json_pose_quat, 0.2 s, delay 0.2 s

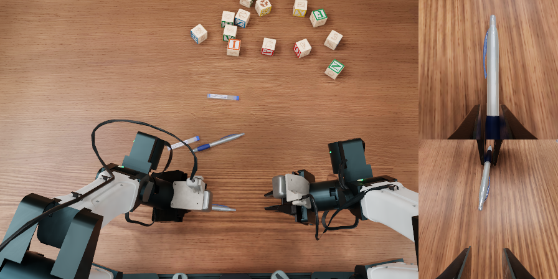R 174 -80 48, 0 83 -55, 100 -1 -2, 26. L 177 80 14, -7 -64 -77, -100 10 2, 17. Camera 30 54 898, 32 -1 -95, -1 -100 0
{"right": {"position": [0.174, -0.080, 0.048], "rotation": [0.341, -0.631, -0.614, -0.330], "gripper": 0.026}, "left": {"position": [0.177, 0.080, 0.014], "rotation": [0.258, 0.634, -0.694, 0.224], "gripper": 0.017}}

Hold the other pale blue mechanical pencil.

{"right": {"rotation": [0.341, -0.631, -0.614, -0.329]}, "left": {"position": [0.178, 0.080, 0.016], "rotation": [0.256, 0.634, -0.695, 0.225], "gripper": 0.007}}
